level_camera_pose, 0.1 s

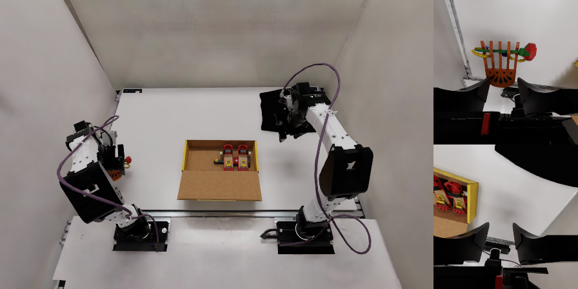R 270 781 541, -10 94 33, 97 1 26, 55. L -432 842 416, -5 98 18, 99 2 16, 70. Camera 946, -2 84 54, 100 2 0
R567695385490594533597501526055 L392711354495598518599502516070

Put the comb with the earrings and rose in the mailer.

R567695385490594533597501526054 L397703361502598520600499496028
